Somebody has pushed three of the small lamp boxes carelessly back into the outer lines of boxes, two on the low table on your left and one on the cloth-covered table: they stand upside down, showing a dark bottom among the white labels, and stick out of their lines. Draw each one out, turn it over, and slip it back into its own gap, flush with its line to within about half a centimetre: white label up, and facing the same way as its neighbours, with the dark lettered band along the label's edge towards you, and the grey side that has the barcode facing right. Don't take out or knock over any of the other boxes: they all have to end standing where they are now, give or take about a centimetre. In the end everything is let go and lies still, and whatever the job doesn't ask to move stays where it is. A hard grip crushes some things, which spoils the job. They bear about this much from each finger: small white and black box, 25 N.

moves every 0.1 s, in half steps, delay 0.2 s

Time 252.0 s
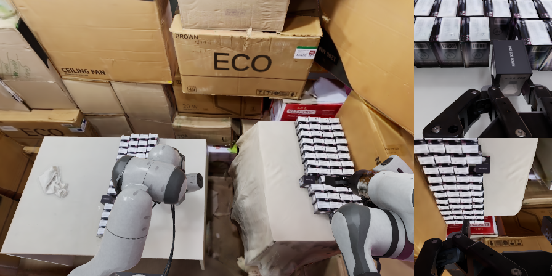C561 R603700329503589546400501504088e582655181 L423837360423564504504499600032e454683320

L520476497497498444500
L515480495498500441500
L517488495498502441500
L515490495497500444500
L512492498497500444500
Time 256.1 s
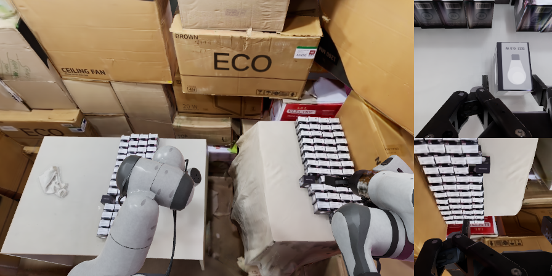C561 R603700329503589546400501504088e582655181 L433839359432573502504500600054e466682315

L507508503502500538500
L505506505502500524500
L501498504501498508500
L499496504
hold
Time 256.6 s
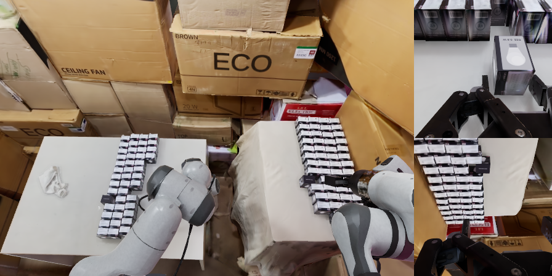C561 R603700329503589546400501504088e582655181 L434841359413549503504500600054e479698313

hold
L504498499
L504498499
hold
hold
hold
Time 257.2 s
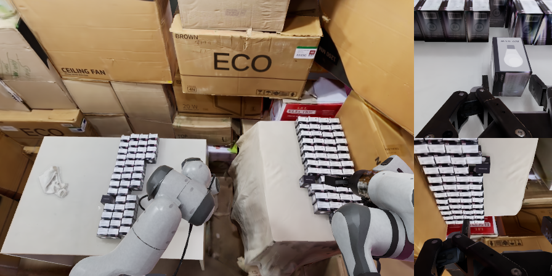C561 R603700329503589546400501504088e582655181 L435841359413550503503500600054e479698313

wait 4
L498498500500500500478
L498496498500500500478
L498496500500500500481
L498498500500500500492
hold
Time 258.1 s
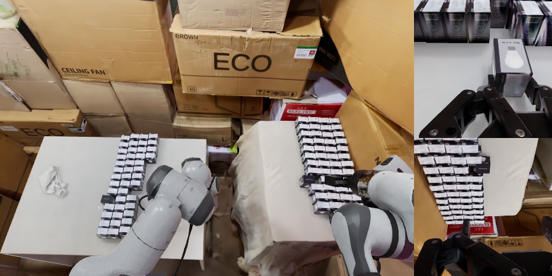C561 R603700329503589546400501504088e582655181 L435841359413550503503500600032e479697313

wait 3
L498496502
L500490502500500498500
L502478500499500484500
L502470500499500472500
L498468498499500456500
L498476498497500448500
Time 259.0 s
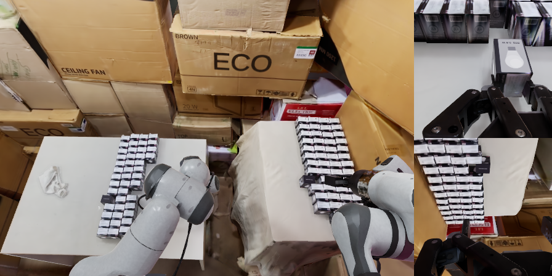C561 R603700329503589546400501504088e582655181 L436836360421561503503500600032e472687313

L495482495496500442500
L493482495498500441500
L491486497498500440500
L489488496498502440500
L486492498498500440500
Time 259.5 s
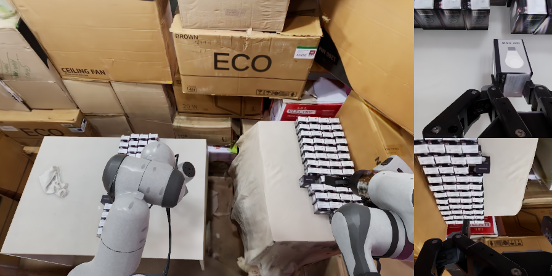C561 R603700329503589546400501504088e582655181 L434831360463593502503500600032e446669314

L483492497498500440500
L487498496495500448500
L492496501498500462500
L496500501498502464500
L502498502497502472500
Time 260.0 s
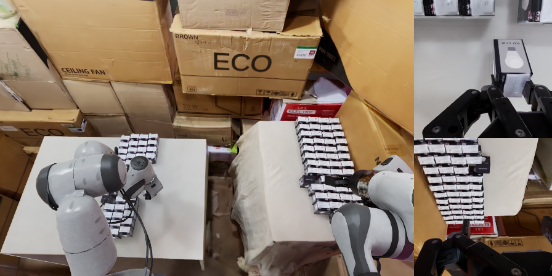C561 R603700329503589546400501504088e582655181 L429830359504600500502500600032e412667312

L490502502498500464500
L487500504500500474500
L485502505499500460500
L483502505498500462500
L477502510499500458500
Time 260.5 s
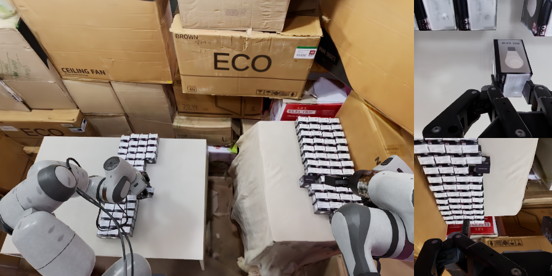C561 R603700329503589546400501504088e582655181 L427830359534594499503500600032e380678298

L480508501500500476500
L503504506501500492500
L510500511
L501498508
L494502499
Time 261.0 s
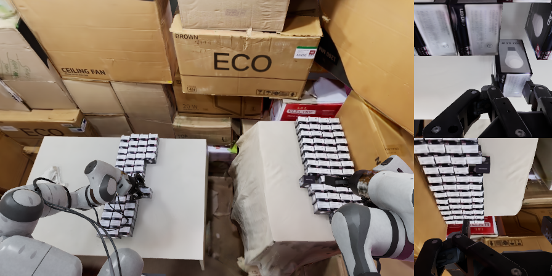C561 R603700329503589546400501504088e582655181 L424831360548588499503500600032e367688288

L495502497
hold
hold
hold
hold
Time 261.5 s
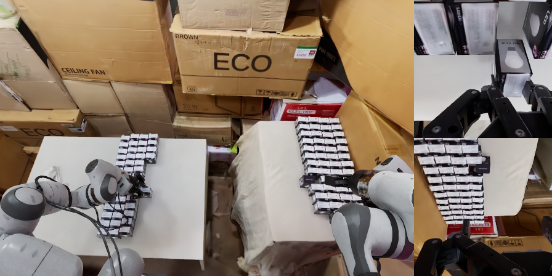C561 R603700329503589546400501504088e582655181 L423831360548588499503500600032e367688289

L498500500498498498500
L496502501497496496500
L490500500
L484500499
L482498499
L484500501
L486500500
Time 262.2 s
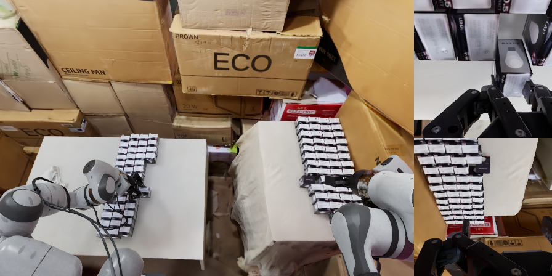C561 R603700329503589546400501504088e582655181 L420831360549587499501501600032e366689287

L492500499
L492504499
L494508499
L494510499
L498510498
